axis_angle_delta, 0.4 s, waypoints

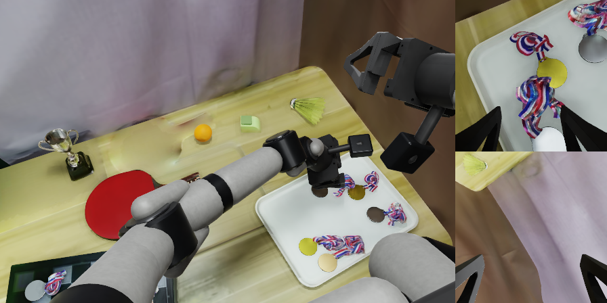R 277 -256 449, 79 3 -61, 30 85 43, 89. L 323 -332 54, -18 -59 -79, -92 38 -7, 56. Camera 19 72 825, 50 -22 -84, -40 -92 0

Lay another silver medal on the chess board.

left position: -0.7 -2.0 -3.3; rotation: 0.32 0.95 -0.05 0.6; gripper: 4.5
